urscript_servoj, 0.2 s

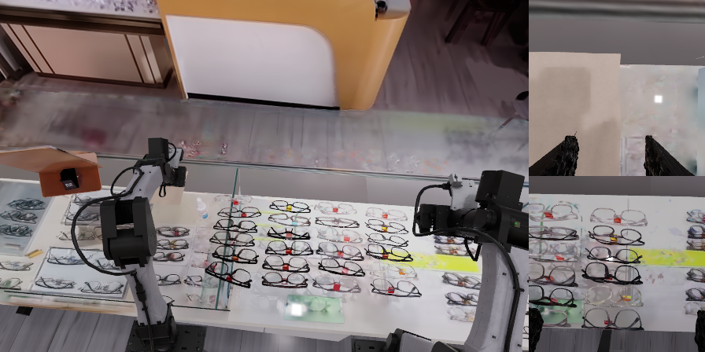R joints -14 76 98 -84 -7 -13, 274 -356 317, 48 0 -88, 0 -100 0, 94. L joints 10 118 88 -32 5 8, 494 379 70, 47 -2 -88, 0 -100 2, 43. Camera -87 44 999, 55 3 -83, 7 -100 1
servoj([-0.2495, 1.3295, 1.7149, -1.4625, -0.1221, -0.2256]) # right
rq_move(0) # right
servoj([0.1774, 2.0669, 1.5327, -0.5559, 0.0932, 0.1316]) # left
rq_move(139) # left

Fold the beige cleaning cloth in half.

servoj([0.1665, 2.1367, 1.5153, -0.4443, 0.0781, 0.1225]) # left
rq_move(141) # left
